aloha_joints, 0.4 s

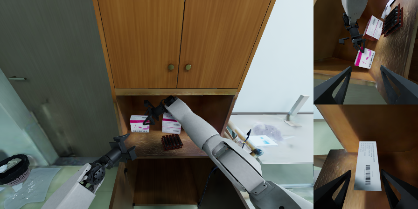R joints -60 -3 42 44 -1 -18 72, 772 139 94, -1 79 -61, 100 0 -1, 77. L joints -4 43 -12 -119 -26 7 17, 578 195 106, 86 -48 -14, -31 -30 -90, 73. Torso joints -485. Base. Camera 151 62 582, 86 0 -51, 0 -100 0
[-0.068, 0.743, -0.203, -2.085, -0.447, 0.119, 0.303, 0.81, -1.049, -0.057, 0.741, 0.765, -0.025, -0.320, 1.262, 0.85, -0.485, 0.000, 0.000, 0.000]

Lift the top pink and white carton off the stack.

[0.027, 0.706, -0.299, -2.009, -0.554, 0.091, 0.272, 0.82, -1.009, -0.129, 0.678, 0.866, -0.073, -0.310, 1.281, 0.87, -0.485, 0.000, 0.000, 0.001]
